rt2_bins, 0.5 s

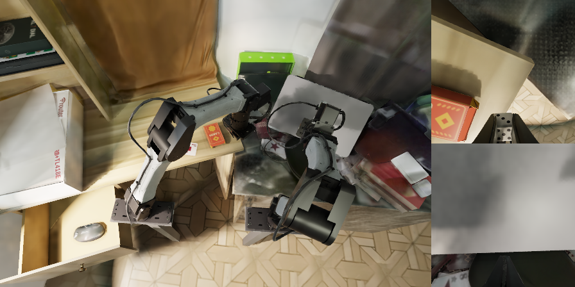R 313 -357 106, 62 -29 -73, -41 -91 1, 0. L 281 -83 75, -1 0 -100, -71 -70 0, 12. Camera -153 -23 848, 46 2 -89, 6 -100 1

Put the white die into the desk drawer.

0 128 128 128 128 128 128 255 121 153 150 127 127 128 255
